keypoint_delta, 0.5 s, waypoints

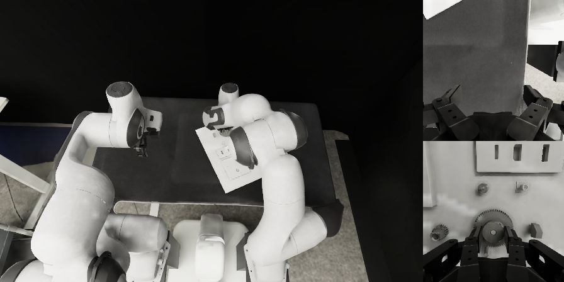R 80 1138 702, 0 100 0, -91 0 -41, 31. L -245 859 458, 0 100 1, -3 1 -100, 85. Camera 1177, 1 88 48, 100 -1 0

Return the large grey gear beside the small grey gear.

R507446506472500488529500513
